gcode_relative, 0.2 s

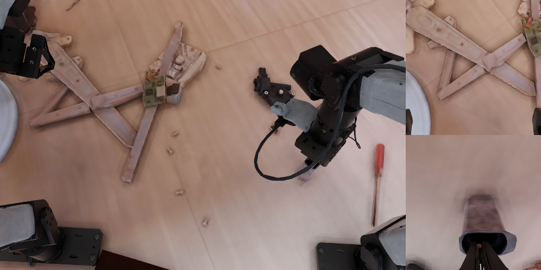R 187 -201 89, -5 -3 -100, 77 -63 -2, 6. L 268 339 249, 48 -9 -87, -18 -98 0, 97. Camera -115 6 709, 48 2 -88, 6 -100 0

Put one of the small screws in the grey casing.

T1 G91 G1 X0.0 Y-3.3 Z-2.2 A-0.2 B0.0 C-0.5 S0.0
T2 G91 G1 X0.0 Y0.0 Z0.0 A0.0 B0.0 C0.0 S98.2
